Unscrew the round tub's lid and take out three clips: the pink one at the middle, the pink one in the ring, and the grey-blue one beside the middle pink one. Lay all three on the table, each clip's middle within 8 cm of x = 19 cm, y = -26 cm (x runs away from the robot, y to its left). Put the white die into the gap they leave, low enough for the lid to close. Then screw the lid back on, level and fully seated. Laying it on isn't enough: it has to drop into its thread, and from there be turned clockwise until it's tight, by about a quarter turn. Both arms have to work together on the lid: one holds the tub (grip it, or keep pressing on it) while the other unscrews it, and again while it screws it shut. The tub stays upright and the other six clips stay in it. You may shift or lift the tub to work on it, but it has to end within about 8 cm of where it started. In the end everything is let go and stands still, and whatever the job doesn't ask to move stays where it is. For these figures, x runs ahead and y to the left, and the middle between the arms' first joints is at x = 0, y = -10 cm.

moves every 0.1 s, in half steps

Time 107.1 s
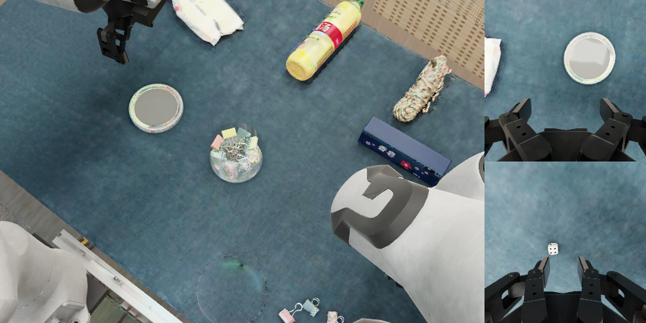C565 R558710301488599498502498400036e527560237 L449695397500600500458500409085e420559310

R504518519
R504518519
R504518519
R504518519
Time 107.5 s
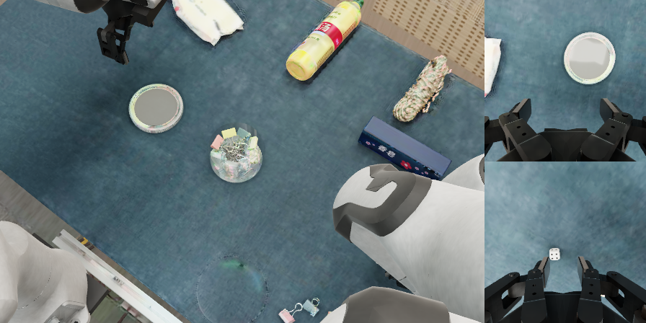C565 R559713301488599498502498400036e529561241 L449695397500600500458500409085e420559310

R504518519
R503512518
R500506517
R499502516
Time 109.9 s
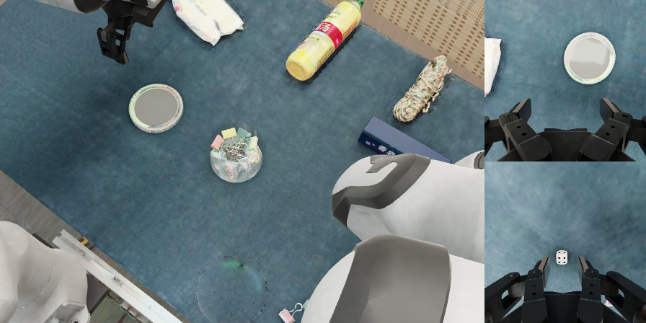C565 R557718304485599497512499401036e531563248 L449695397500600500458500409085e420559310

R505524504
R508524504
R508520504
R508514504
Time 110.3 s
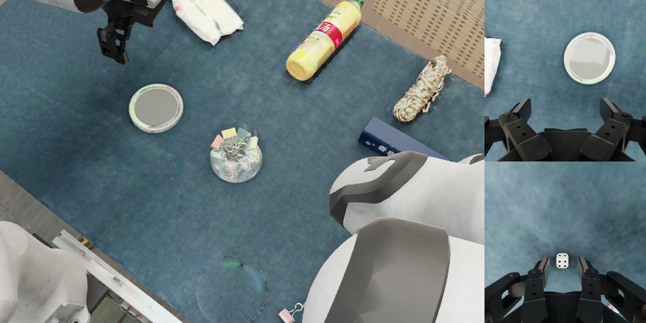C565 R557721304484599497513499401036e532565251 L449695397500600500458500409085e420559310

R510508503
R510504503
R510504503
R506504501
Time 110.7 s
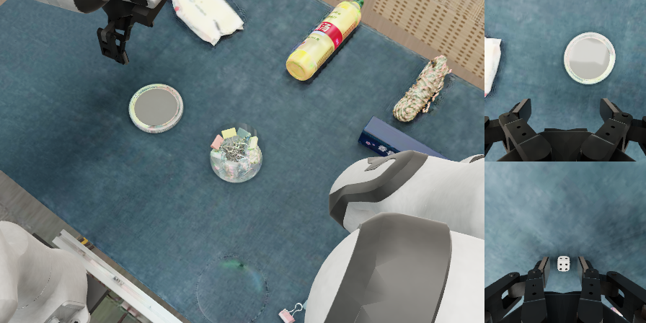C565 R558721305485599498513500401036e533565251 L449695397500600500458500409085e420559310

R504504499
hold
hold
hold
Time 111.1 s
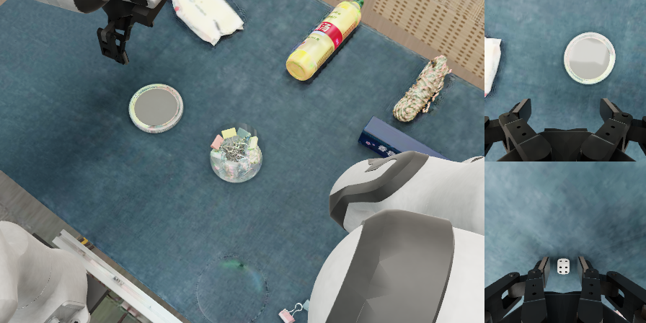C565 R558722305486599498513500401036e533565252 L449695397500600500458500409085e420559310

hold
hold
R499498498500500500464
R499498498500500500464
R499498498500500500464
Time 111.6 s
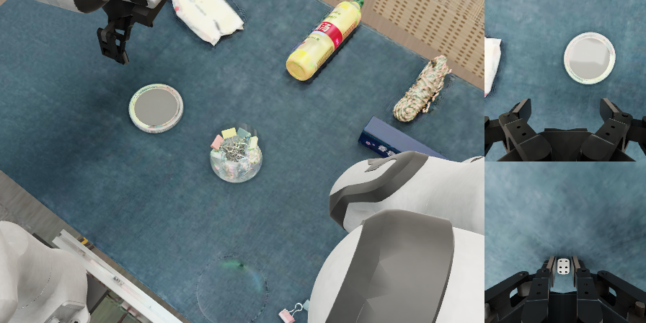C565 R558722305486599498513500401017e533565252 L449695397500600500458500409085e420559310

R499498498500500500479
R499498498500500500486
R499498498500500500486
R499498498500500500486
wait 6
R497462500
R496426501
R473392517499504498490
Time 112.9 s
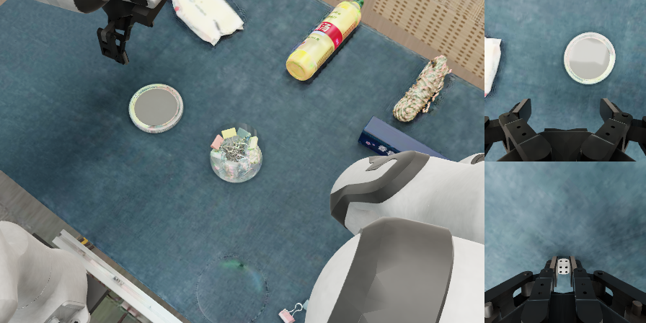C565 R558719306485599498513500401014e531564249 L449695397500600500458500409085e420559310

R452368532499508498490
R430390543499514498490
R419424548499516498490
R416458548498516497490
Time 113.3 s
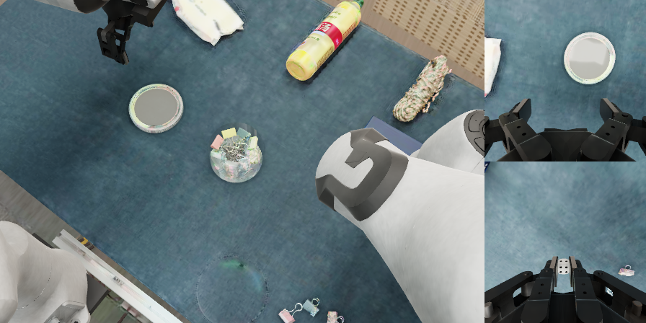C565 R549703313485599501506502400014e525559237 L449695397500600500458500409085e420559310

R438486530496512498490
R440498533494514499490
R441500542494516499490
R435500556496518498490
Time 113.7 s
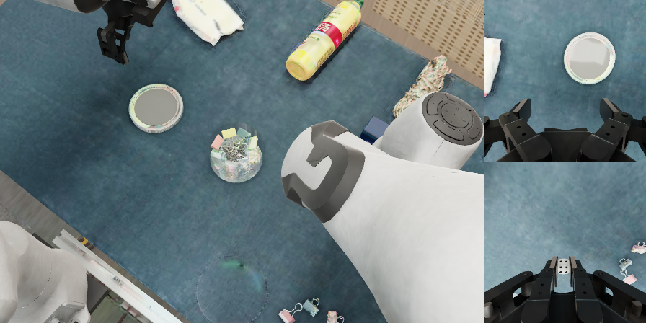C565 R539701318486599501499501400014e522559237 L449695397500600500458500409085e420559310

R444502552497514500490
R440506557497514500490
R438510561497516500490
R431510569497520500490
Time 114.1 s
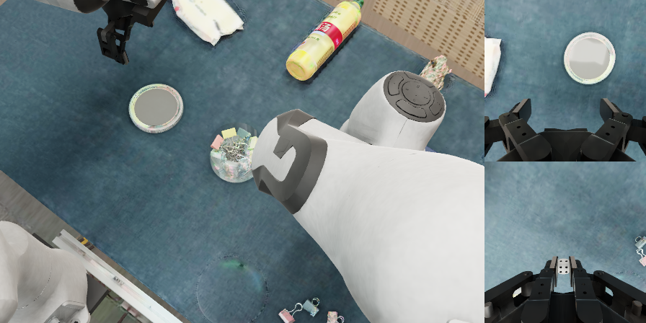C565 R530700324486599502493501400014e521560239 L449695397500600500458500409085e420559310

R443510558497516500490
R440510560497516500490
R439510563497516500490
R431510569499518498490
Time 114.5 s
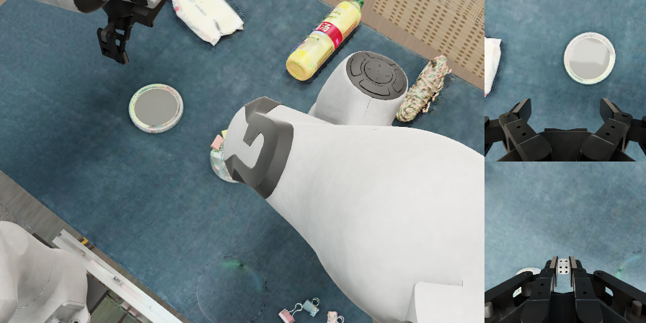C565 R520700331485599503485500401014e520561244 L449695397500600500458500409085e420559310

R444510559499514498490
R440512560498514497490
R439512563498514497490
R432510570498516497490
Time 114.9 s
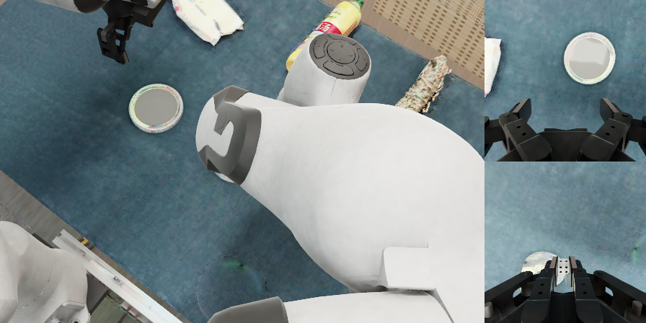C565 R510700339485599504478500403014e519562248 L449695397500600500458500409085e420559310

R446510558498514497490
R443514561498514497490
R441518562498516497490
R439520566498518497490
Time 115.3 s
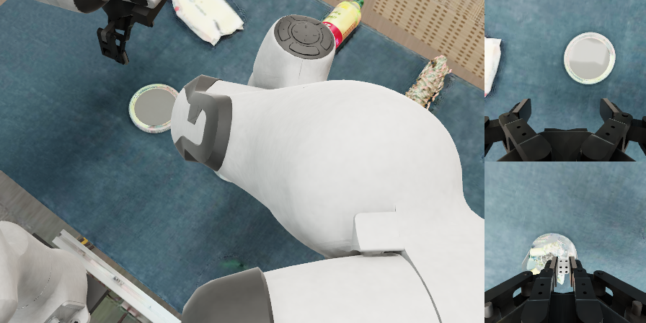C565 R501700345485599504470500404014e517564253 L449695397500600500458500409085e420559310

R451520555498514497490
R465534544499508496490
R480546534499506496490
R490550527499504496490
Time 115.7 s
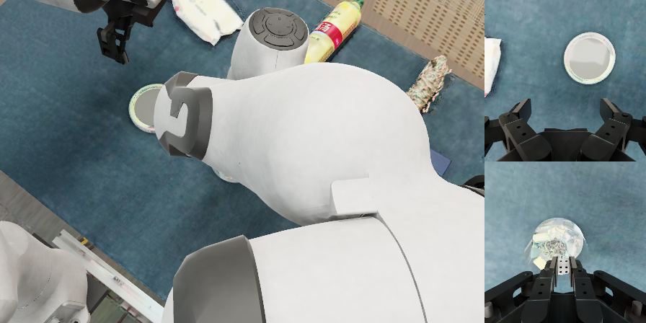C565 R495703350485599505466500406014e516567258 L449695397500600500458500409085e420559310

R493550525
R495538523
R495532521
R497528520
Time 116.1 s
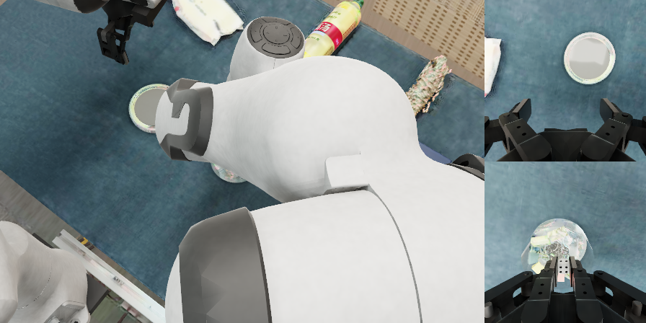C565 R495708351485599505466499406014e516570263 L449695397500600500458500409085e420559310

R497526517
R497526517
R498526514
R496526515
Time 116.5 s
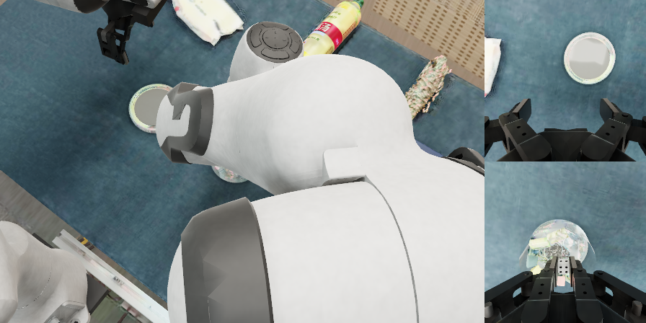C565 R494711351485599505466499406014e516571264 L449695397500600500458500409085e420559310

R497522517
R497518517
R499512516
R499510516
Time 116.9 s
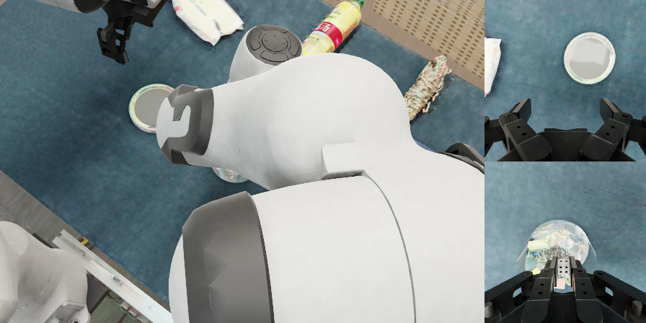C565 R494712351485599505466499406014e516571265 L449695397500600500458500409085e420559310

R499508516
R499508513
R500508510
R502506506
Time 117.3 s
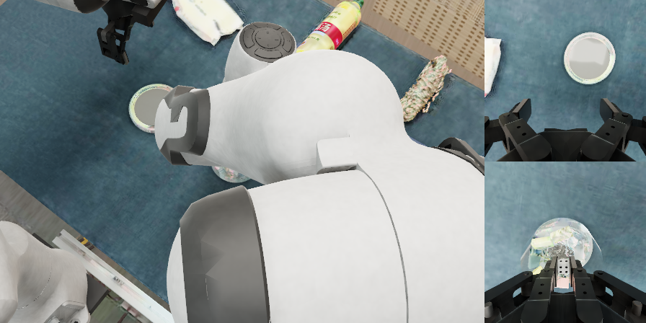C565 R494713353486599505465500406014e516572267 L449695397500600500458500409085e420559310

R504504502
hold
hold
hold
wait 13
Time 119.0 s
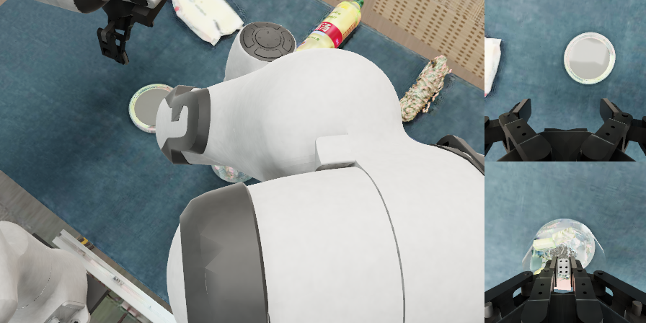C565 R494713353487599505465500406014e516573267 L449695397500600500458500409085e420559310

R500498497500500500514 L493506493497500495471
R500498497500500500512 L484512484495500489471
R500470497500500500512 L477520477492500481472
R499442498500500500506 L471526474491502477487
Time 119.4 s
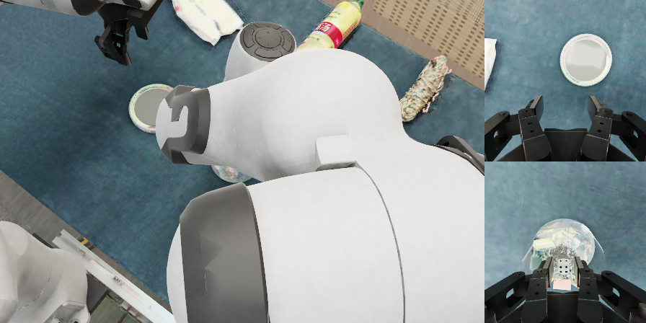C565 R494713353487599505465500406027e515572267 L448697395504600497459499409056e420559310

R479428515501502504500 L469528473490504475500
R459420529501504509500 L470528475490504475500
R455436530503504510500 L477520485493502480500
R439464541503506515500 L480520490494502485500
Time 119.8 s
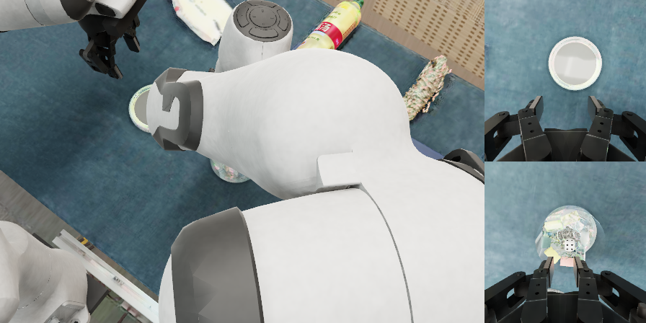C565 R491704357485599508465502406026e515570263 L444700390516598493459500409056e419559310

R430492550501510519500 L484522492495504489500
R430508553501510519500 L485524493496504491500
R428520561502510520500 L484530494497504495500
R432526563502510520500 L483532497
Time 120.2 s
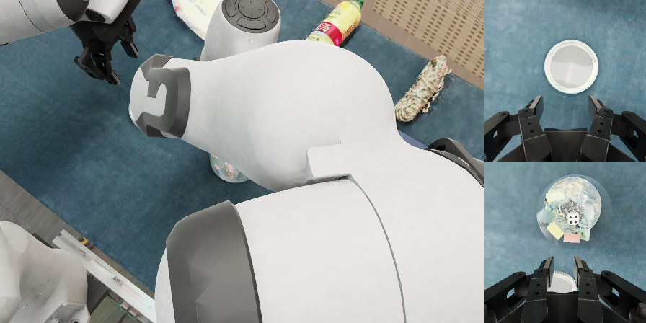C565 R483703362480597510462502408026e514572266 L443702388522597491459501409056e419559311

R438526561502510520500 L481534501
R446522556503510518500 L482532503497504502500
R459516546503508515500 L483528507
R466514539502506513500 L485528506
